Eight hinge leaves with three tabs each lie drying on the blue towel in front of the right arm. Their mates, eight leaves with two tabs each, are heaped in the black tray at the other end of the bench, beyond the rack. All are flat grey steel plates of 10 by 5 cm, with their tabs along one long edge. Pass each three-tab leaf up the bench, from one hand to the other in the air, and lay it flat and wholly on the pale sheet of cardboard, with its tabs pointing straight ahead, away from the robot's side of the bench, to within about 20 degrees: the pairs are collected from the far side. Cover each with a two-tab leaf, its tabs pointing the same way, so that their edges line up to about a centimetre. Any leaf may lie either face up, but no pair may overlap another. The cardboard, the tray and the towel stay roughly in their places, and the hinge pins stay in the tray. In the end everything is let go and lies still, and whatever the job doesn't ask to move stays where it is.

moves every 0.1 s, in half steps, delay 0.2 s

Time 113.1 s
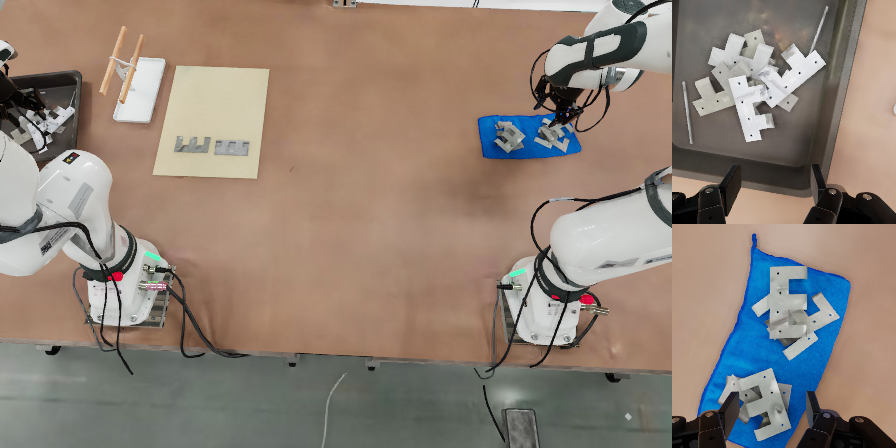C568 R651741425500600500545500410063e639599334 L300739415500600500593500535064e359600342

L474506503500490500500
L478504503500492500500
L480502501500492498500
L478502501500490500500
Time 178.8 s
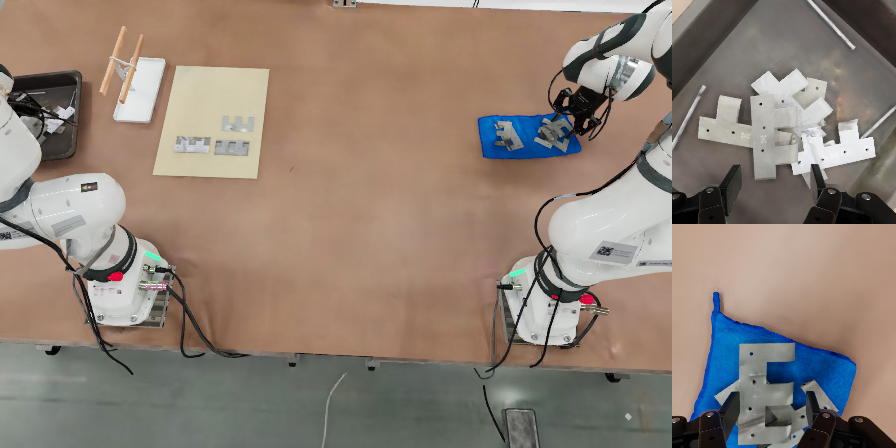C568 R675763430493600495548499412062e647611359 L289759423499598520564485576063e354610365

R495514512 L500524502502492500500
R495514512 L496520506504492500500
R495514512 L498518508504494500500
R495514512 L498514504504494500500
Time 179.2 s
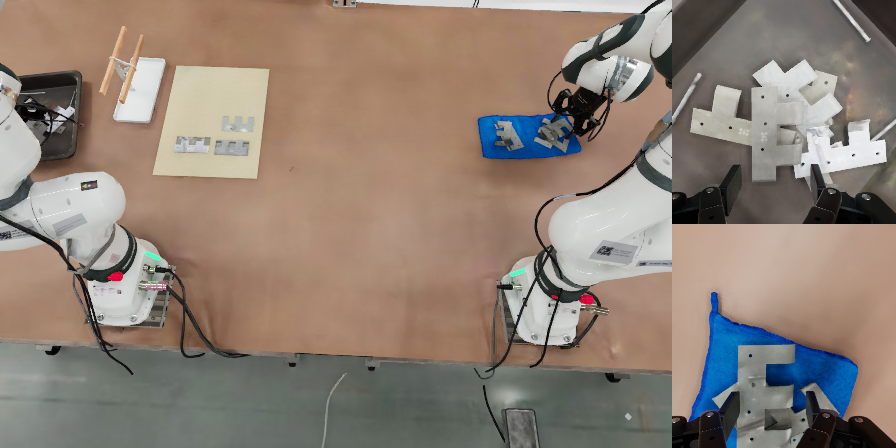C568 R675763430493600495548499412062e647611359 L289763423499598519562485577063e352612367

R495516512 L496514504504494500500
R495516512 L496514504504494502500
R496514510 L498514504504494502500
R498512510 L498514504504496502500
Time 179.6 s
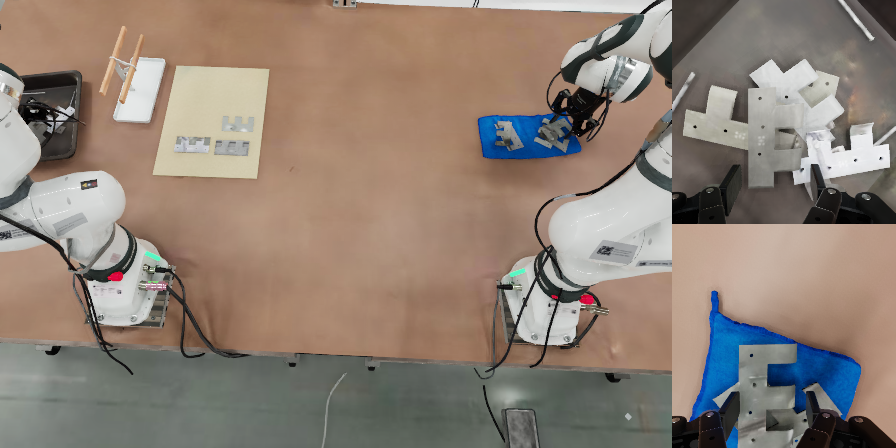C568 R674764431493600495547499412062e647612360 L289765424499598520562485577063e351614369

R498510510 L498510502
R498508508 L498504500504494500500
R498506508 L496500500504494500500
R498506508 L498498500504494500500
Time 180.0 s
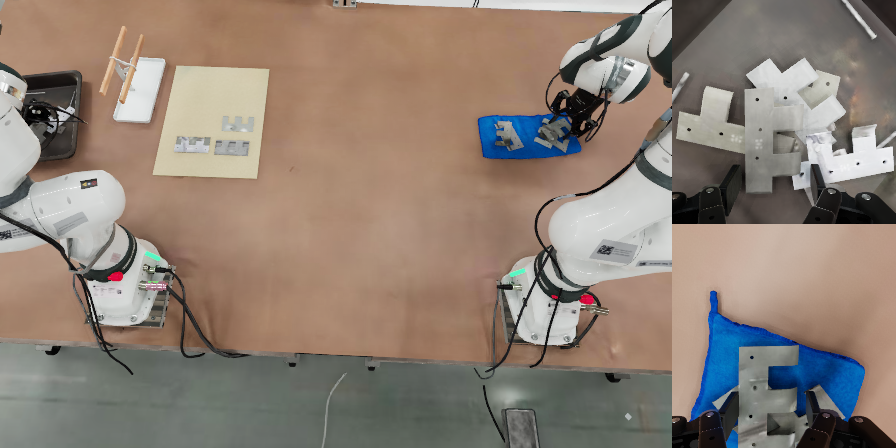C568 R674765431493600495547499412062e647612361 L289766424499598520562485577063e351614370

R496506508 L500500500504494500500
R496506508 L500500500502494500500
R496506508
R498506508
R498506508
R498504506
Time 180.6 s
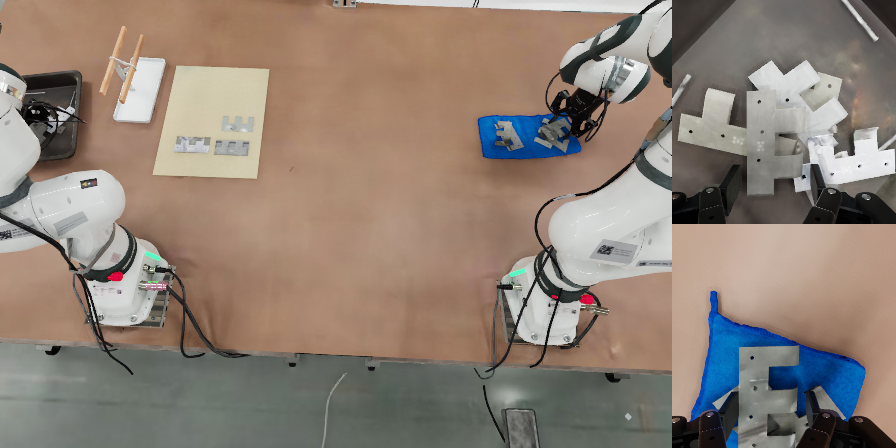C568 R674765431492600495547499412062e647612361 L289766424499598520562485577063e350614370

R498504506
R498504504
R498504504
R498504504
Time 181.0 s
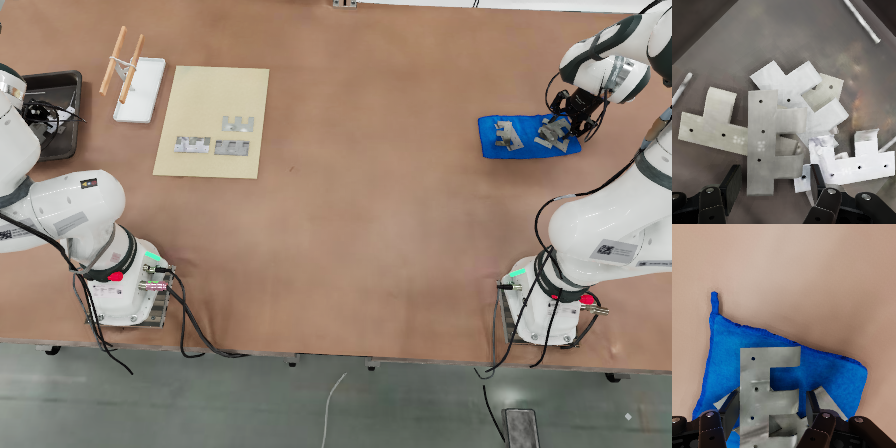C568 R674765431492600495547499412062e647612361 L289766424499598521560484579063e351615370

R498504504
R498504504
R500502504
R500502504
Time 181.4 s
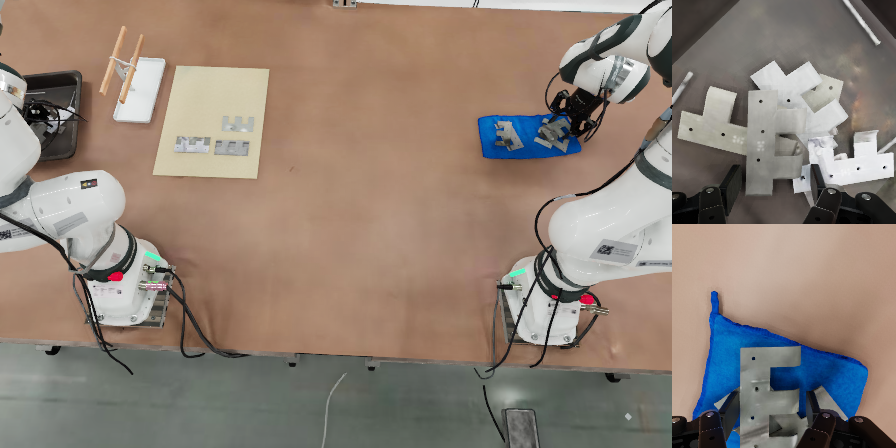C568 R674766431492600495547500411062e647612361 L289766424499598521560484579063e351615370

hold
hold
hold
hold
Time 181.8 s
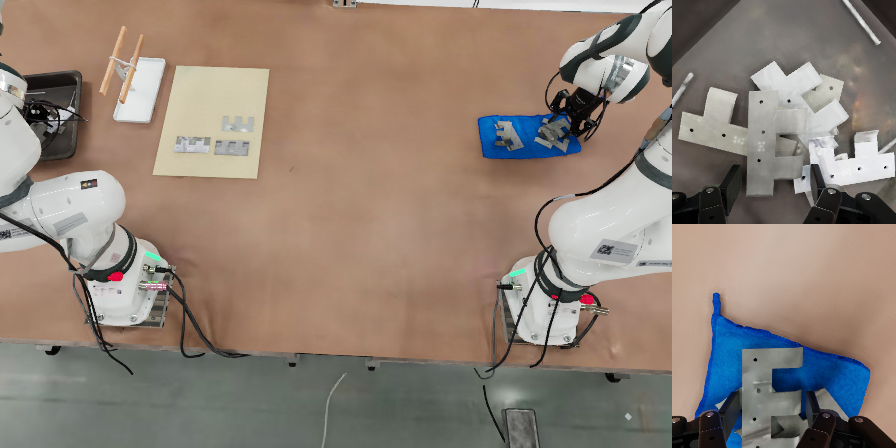C568 R674766432492600496546500411062e647613361 L289766424499598521560484578063e351615370

R498502500500500500469 L502500498500500500469
R500502500500500500469 L502500498500500500469
R500502500500500500470 L502500498500500500470
R500506490498500500481 L506502498500500500481
R500504490498500500481 L506502498500500500481
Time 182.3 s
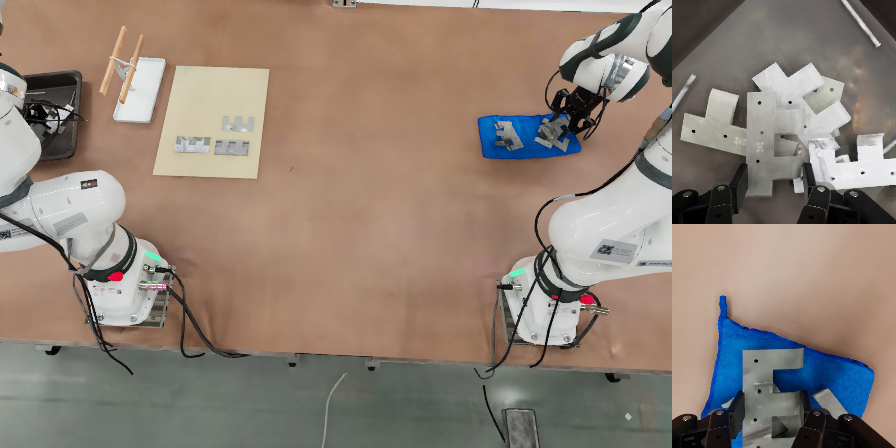C568 R674765433492600496546501411051e647613361 L288766424498598521560484579051e351615370

R500504490498500500481 L506502498500502500481
R500504490 L506502498
R500504490 L506502498
R500504490 L506502498
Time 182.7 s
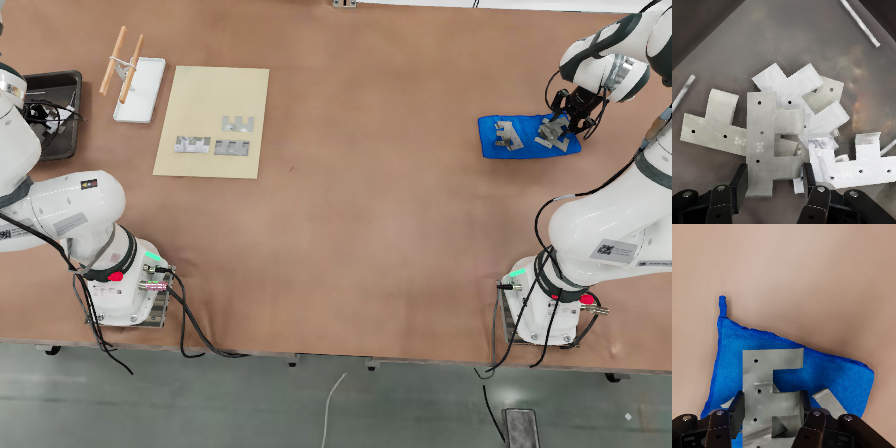C568 R674765433492600496546501411051e647613361 L288766424498598521560484578051e351615370

R500504490 L506502498
R500492490 L506490498
R500482490 L506478498
R498464490 L506458498
R498446490 L508440498
R494422492 L514418497
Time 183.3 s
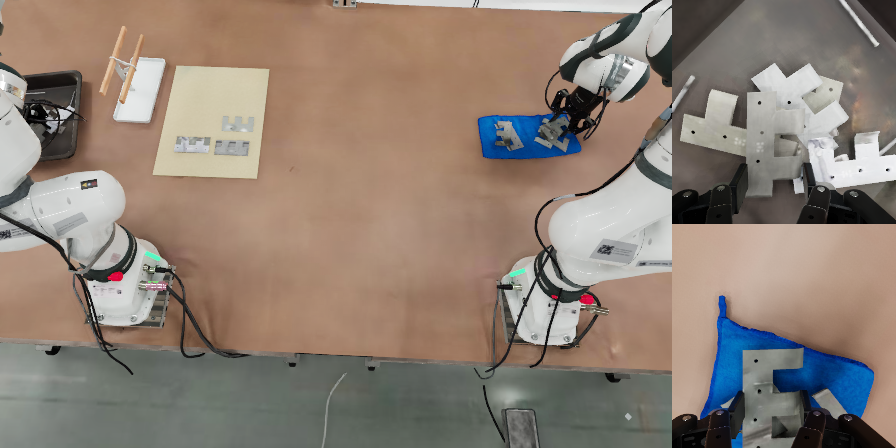C568 R674765433491600496546501411051e647612361 L288765425497598521561485578051e352614369

R490402494 L522402495
R486392495 L532400491502498494490
R480392493 L537404486502498492490
R482416491 L535430484502498492490
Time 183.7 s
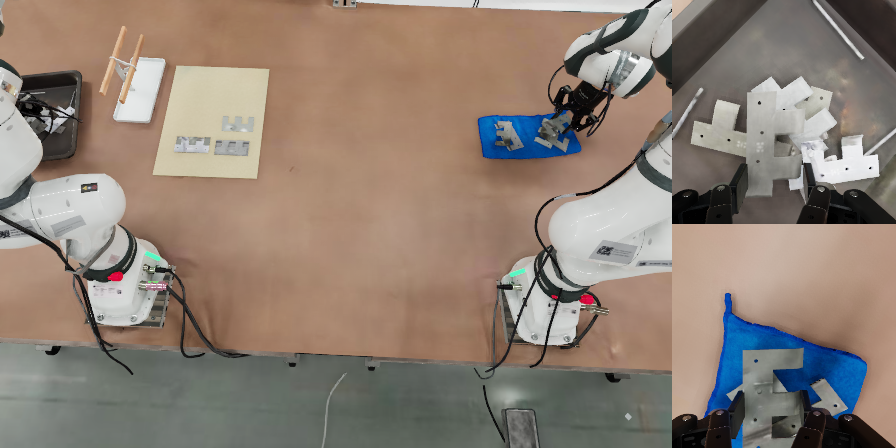C568 R673757433490599496547501412051e647609357 L288756426496598521561486578051e355610364

R487444487 L529452483500500494490
R493466482498504496490 L521472483
R499478480498504494490 L517480485
R499480482498504494490 L514482489
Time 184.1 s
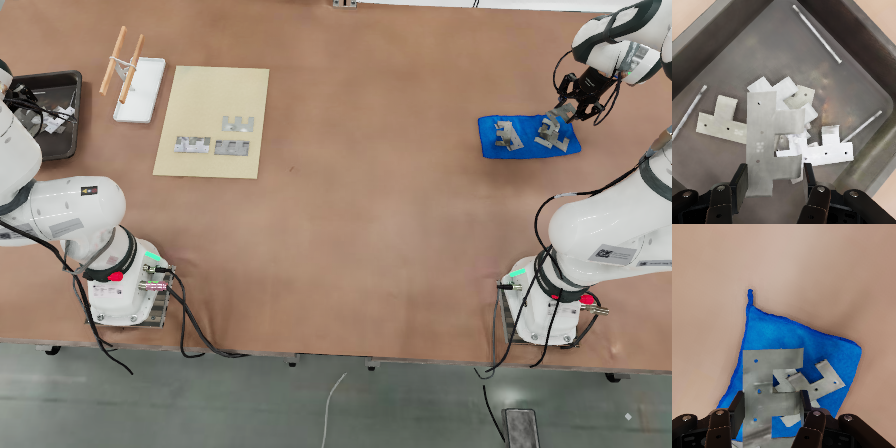C568 R671751434489599497548502412051e646606352 L291751425497598522561485578051e357606359

R499478486498504494490 L510480492
R500476490498504494490 L508480492
R500474490498504494490 L508480490
R500474490498504494490 L508480490
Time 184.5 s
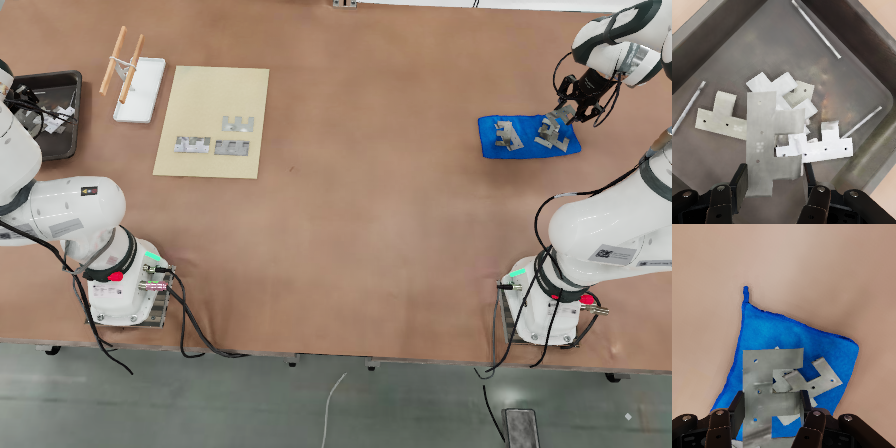C568 R671751433489599496547502412051e645606352 L291751425497598521561485578051e357606359

R500474490498504494490 L508480490
R500474490498504494490 L508480490
R500474490498502494490 L508480490
R498476492 L510480492
R498480492 L510482496
R500486492 L508488498
R500490490 L506494498
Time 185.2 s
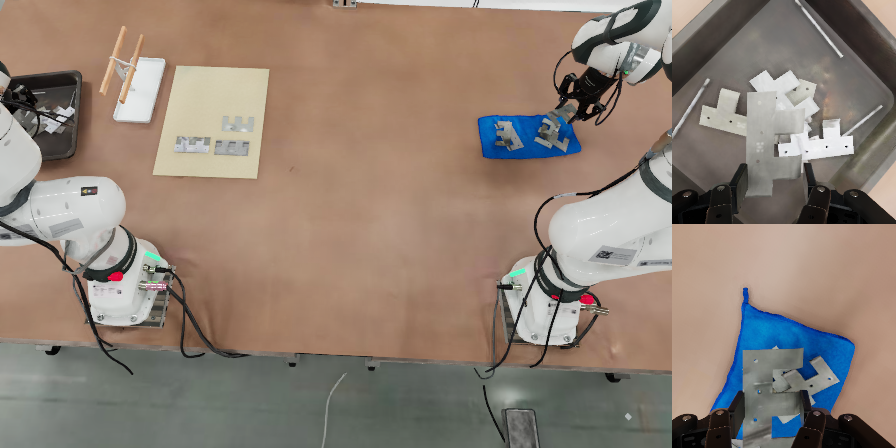C568 R671749433491599496547500412051e645606351 L291749424498598521560484578051e357605357

R500492492
R500492492
R500492492
R500492494
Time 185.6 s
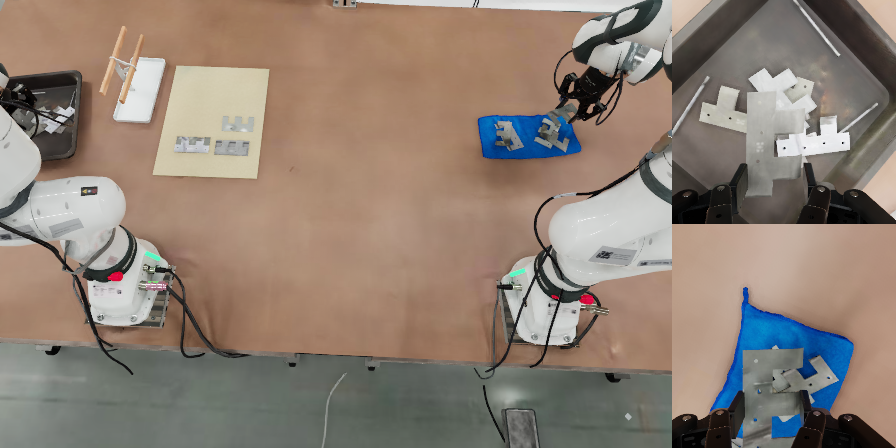C568 R671749433491599495547500412051e645606351 L292748424498598521560484578051e358605356

R500490494
R500490494
R500490494
R500490494
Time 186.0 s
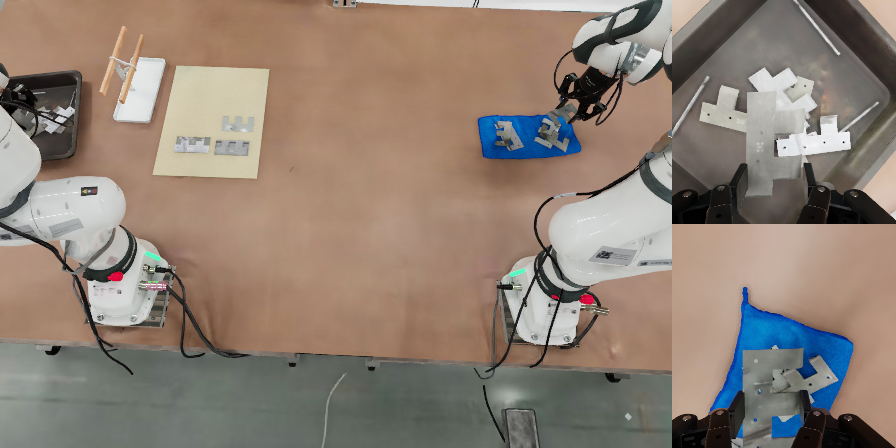C568 R671749433491599495547500412051e645605351 L292748424498598521560484578051e358605356

R500490494
R498492494
R498494494
R498496496
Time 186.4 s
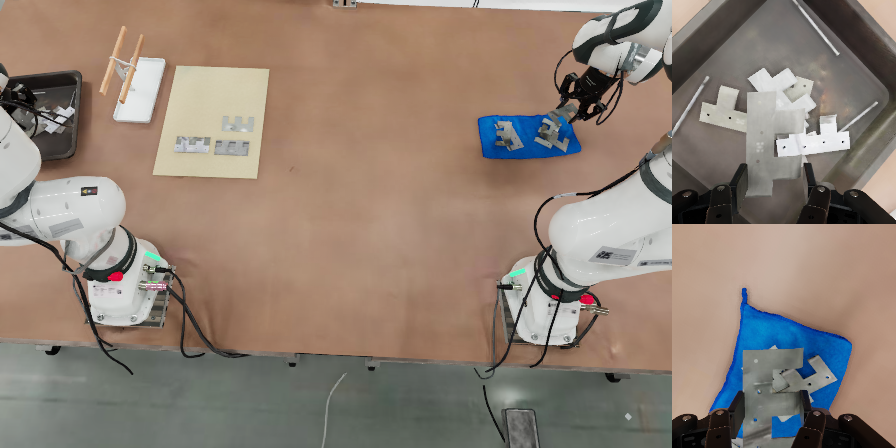C568 R671748433491600495547500412051e645605350 L292748424498598521560484578051e358604356

hold
hold
hold
hold
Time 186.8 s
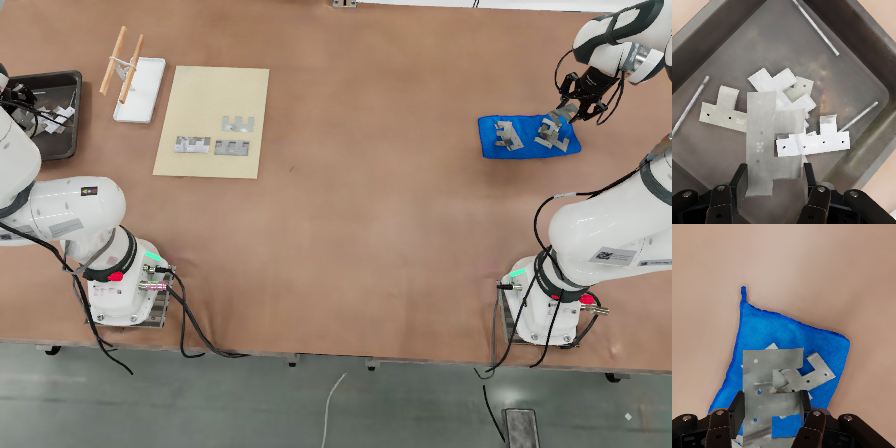C568 R671748432491600495546500411051e645605349 L292748424498598521560484578051e358604355

R486486501502494506490 L518478503500496498490
R472474501502486510490 L536456504498492498490
R452454502505476518490 L558428505498490496490
R434438505507468526490 L574408507500488496490
R422436509511466530490 L582408506502488494490
R421440514513466529490 L584414504504488494490
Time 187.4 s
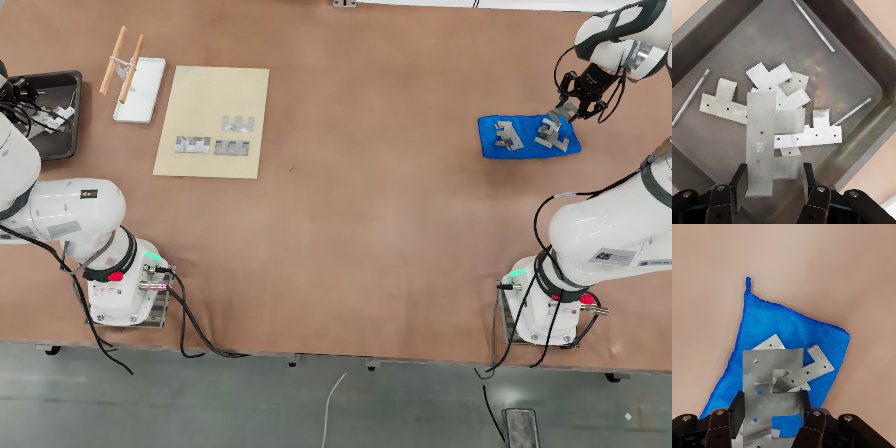C568 R667743431487599494553501415051e644603346 L298741425497599517557488581051e360602348

R431452513513470527490 L572432501504490496490
R431464513513472527490 L574444503502490496490
R427470513513472527490 L580452506500490496490
R433476515513474525490 L574460509500492498490
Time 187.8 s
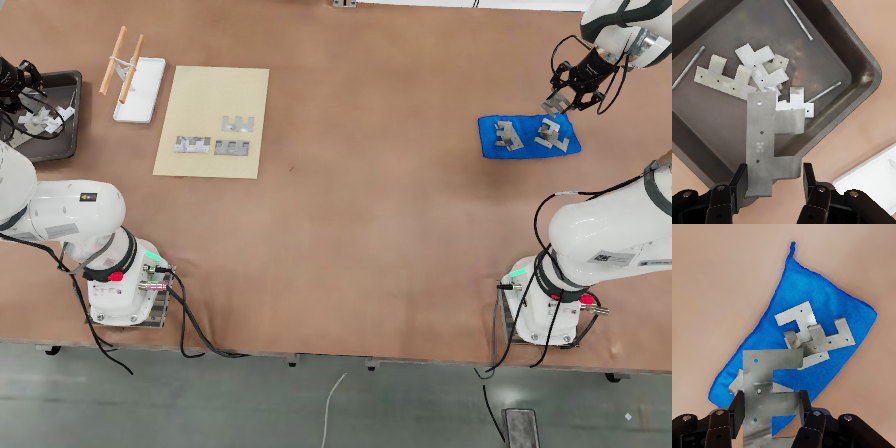C568 R655734431475597495566513426051e643601341 L311729425499599517551486585051e362598332

R427476517515472525490 L577464511500492498490
R423476517517472527490 L581466510500492498490
R427478519515474525490 L574470509500492498490
R425478519517474525490 L578474509498490498490
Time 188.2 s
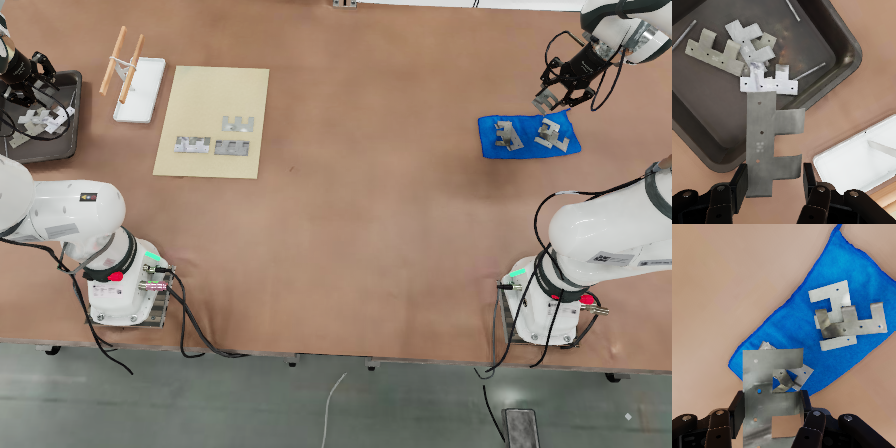C568 R646732432467594495572522435051e642600339 L322725426500599516547486587051e364597325

R421480520519474527490 L585478510498490498490
R425482521519476525490 L579482511498492498490
R421482522519476525490 L583484512498492498490
R417484522521474525490 L587488512498490498490
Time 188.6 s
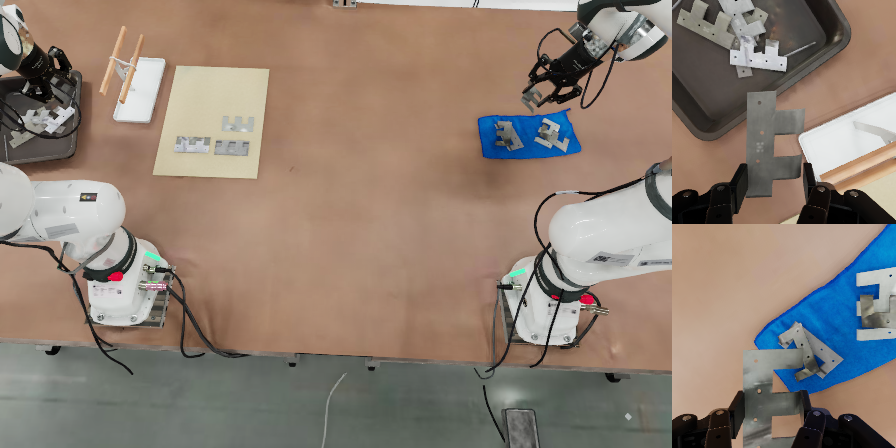C568 R635729432458591496577533445051e641600338 L334722427500599514542487590051e366597321

R423484521521476525490 L579488511498492500490
R421486522521476525490 L583490510498492500490
R417488522523476527490 L587492510498490498490
R423490521521478525490 L581494510498490498490
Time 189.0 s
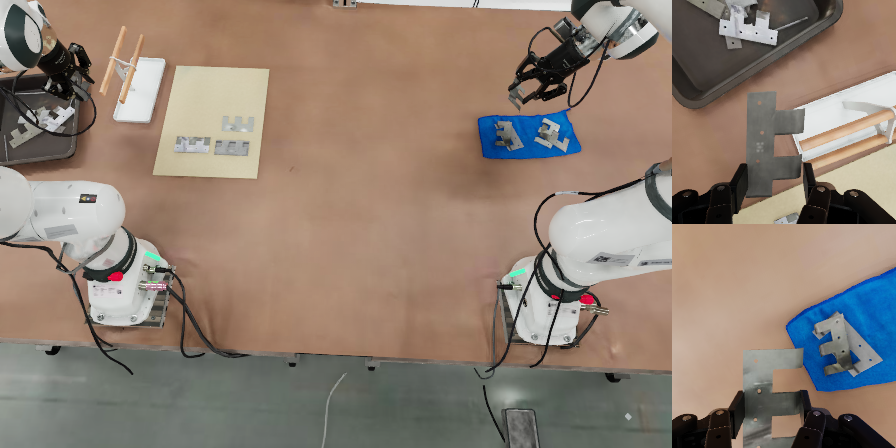C568 R624727433450586496579544458051e640600339 L346722428500599513538488592051e368597319

R421492524523478525490 L587496512498490498490
R419494524523478527490 L591496512498490498490
R425496525523480525490 L585498512498492498490
R423500525523480525490 L589500512498492496490
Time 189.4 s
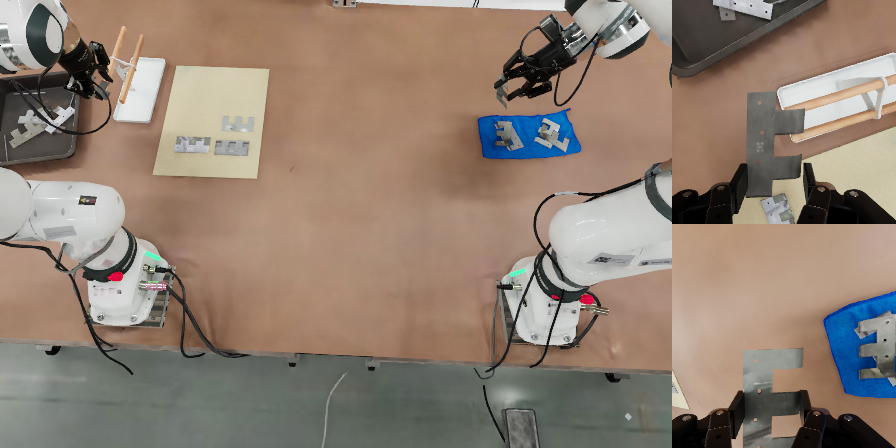C568 R612724433440580497578557473051e639600339 L360722429500599511533489594051e369597319

R419502528525480525490 L593504514498490496490
R423504529523482525490 L589506514498490494490
R421504530525482525490 L595514514496490494490
R419504532527482527490 L599520516494490492490
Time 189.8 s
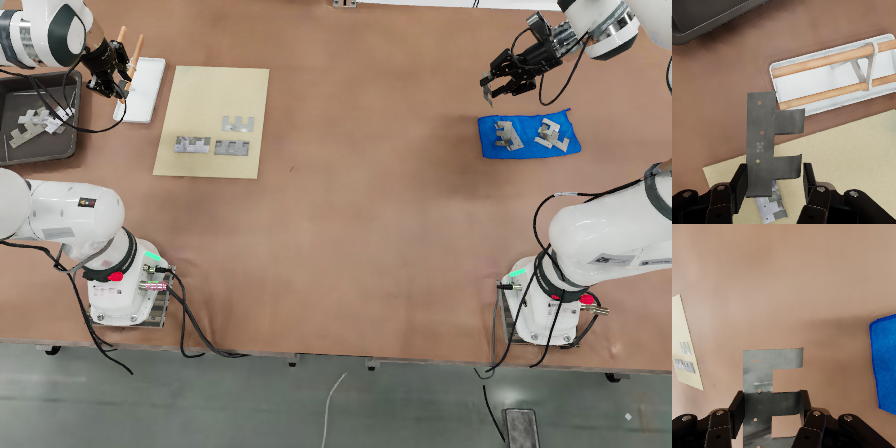C568 R602723434434575497574565485051e638600339 L371721430499599511529490595051e370597319

R425504531525484525490 L595524518494490492490
R423502531525484525490 L599530522494488492490
R419502534527484527490 L603536525494488490490
R424500537527486525490 L600536532494488490490
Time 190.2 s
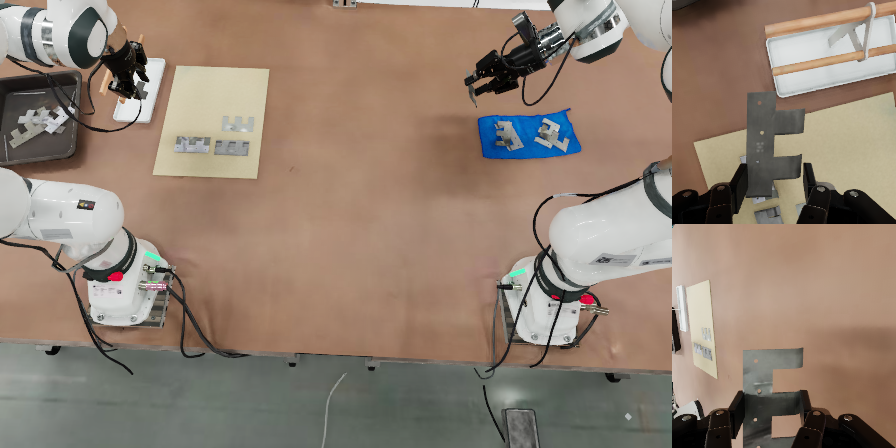C568 R592722434427568498568573499051e637601341 L382723429498599510525491596051e372596321

R422500540527486525490 L604540535494488490490
R418500542529486527490 L608544539494488490490
R422500542527486525490 L604544539494488490490
R420500544529488527490 L608550539494488490490
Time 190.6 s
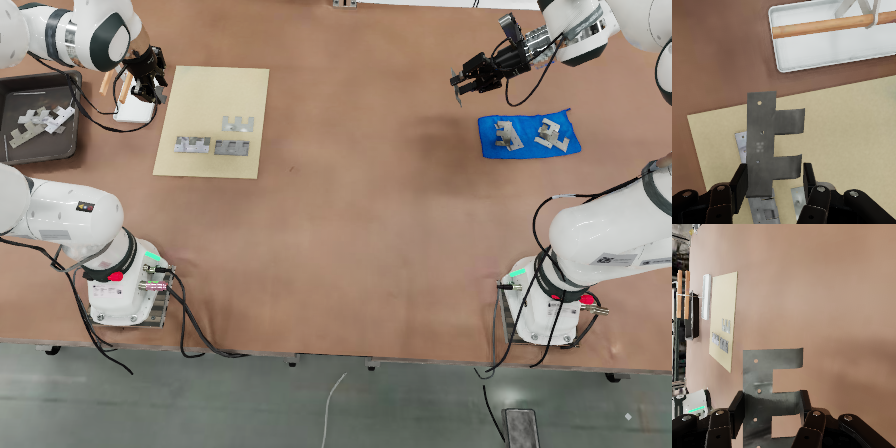C568 R581721434421561498560579513051e636602344 L393726429498600508520492598051e374596325

R418500546531488527490 L612554537494488490490
R424500545529490527490 L604552535494488490490
R420500546529490527490 L608558535494488490490
R416498546531492527490 L608562535494488490490
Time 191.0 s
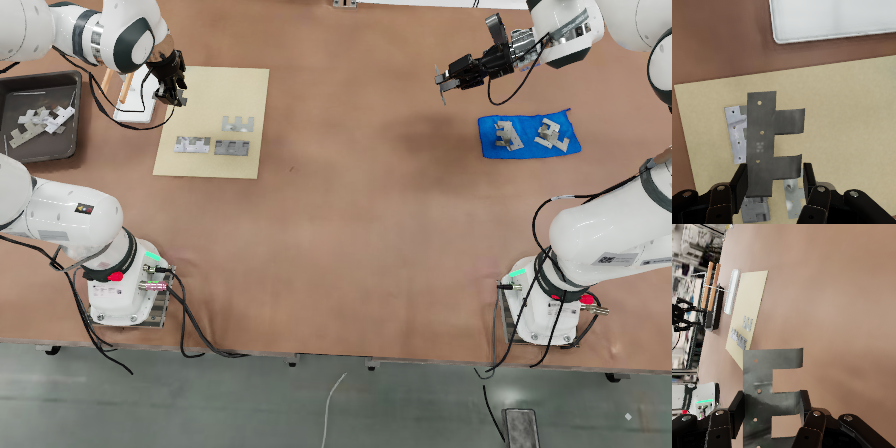C568 R570719434415553498550582528051e634603347 L405731430498600507515494599051e377597333

R422500546529492525490 L600560534494490490490
R420500546531494527490 L602566534494490490490
R416498546533494529490 L604570533494488490490
R424500545531496527490 L598566532494488492490
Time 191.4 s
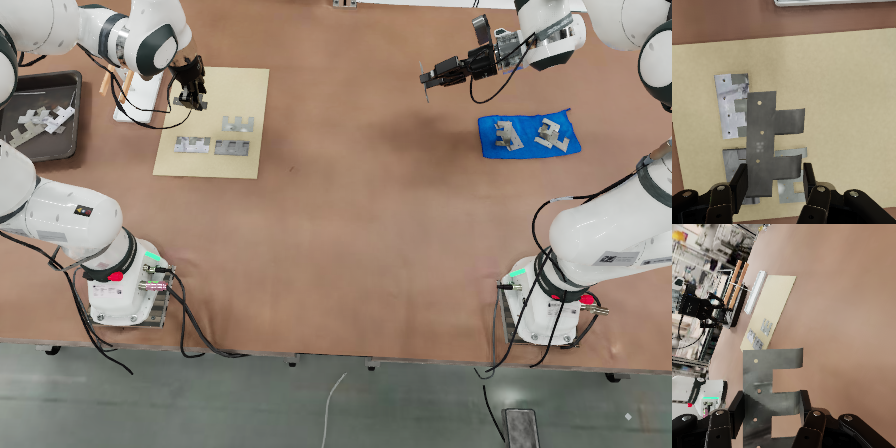C568 R559718435411545498540582541051e633605351 L416737431499600505510495599051e380599342

R418500546533496527490 L597574530494490492490
R410500548535496528490 L597578530494490494490
R424500547529498525490 L581570528496492494490
R418502548531498527490 L575574529496492496490
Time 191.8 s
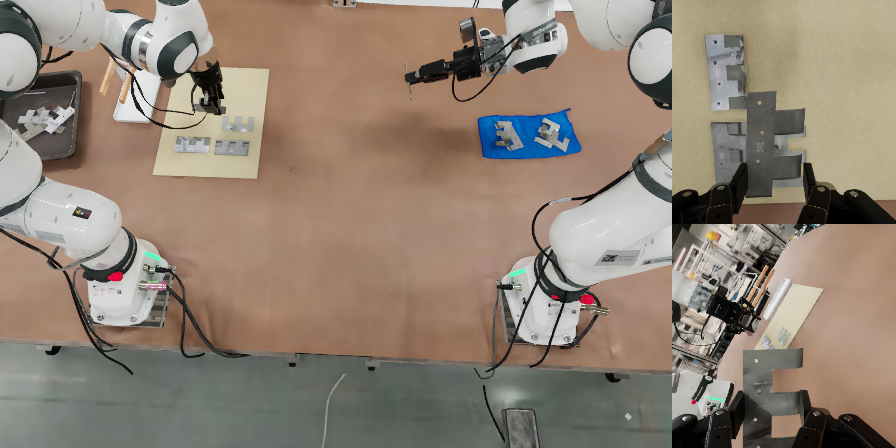C568 R546716436406534498527578556051e631608355 L428745433501600503503497600051e384602352

R412500548535500528490 L571578527496492494490
R426500547529502527490 L559568525496494496490
R420502546531502527490 L549572524496496496490
R414500548535502528490 L541576524
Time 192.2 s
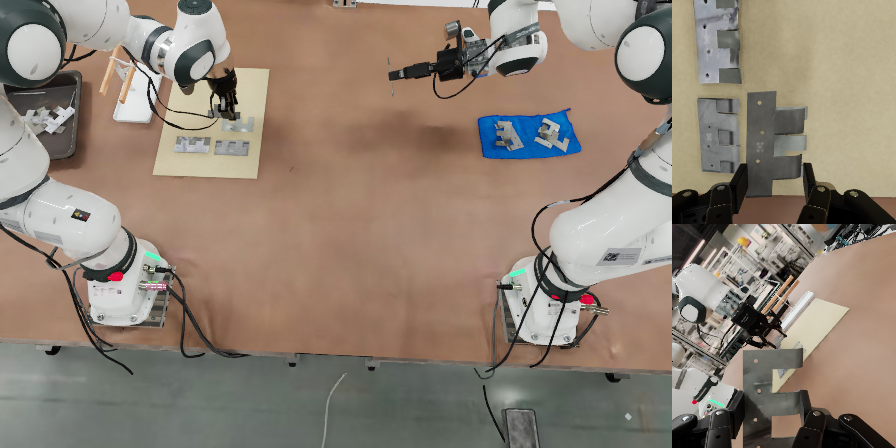C568 R535715437403524498517572567051e629612360 L435752433501600501500499600051e388606359

R430500549529504525490 L533564523
R430502547527506523490 L529562521
R434502549527508523490 L525556521
R442502547523508521490 L523548519
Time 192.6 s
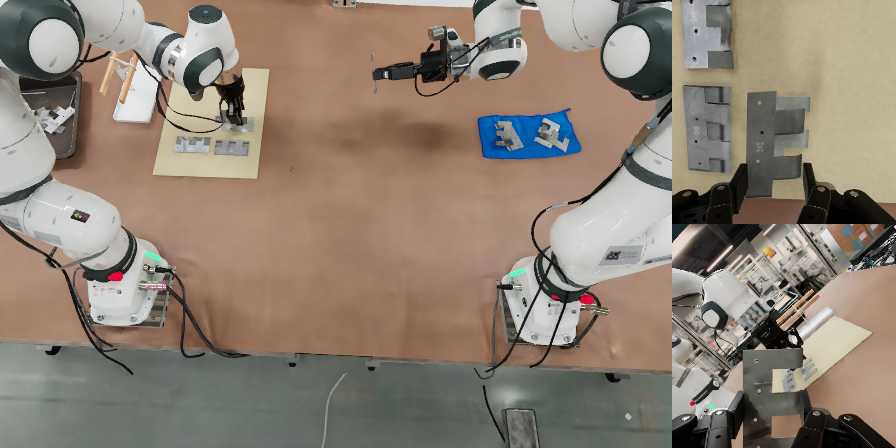C568 R526714438401517497509565576051e627615364 L436758434501600501500500600051e390609364

R446504546521508521490 L523544519
R452504546519508519490 L523540517
R458504546519510517490 L523536517
R462506546517510517490 L521534517
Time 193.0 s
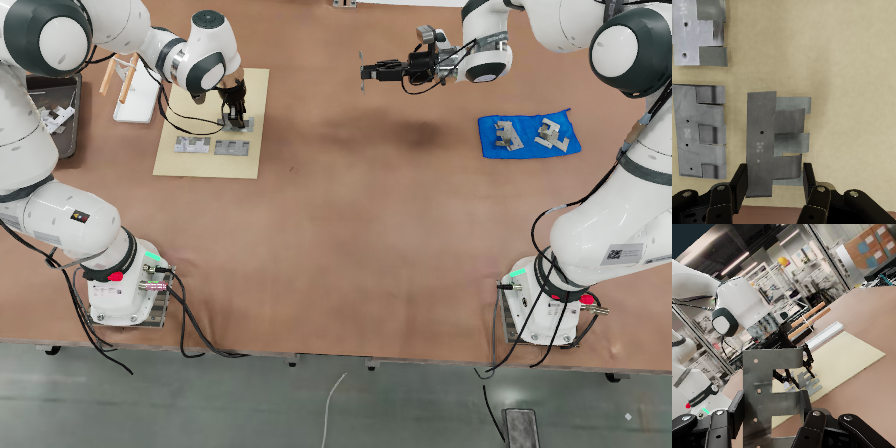C568 R519713438401510497504558581051e626618368 L437761434501600500500500600051e391610366

R466506544515510515490 L521534517
R470506543513510513490 L521534517
R472506543513512513490 L521534517
R472506541511512514490 L523534517
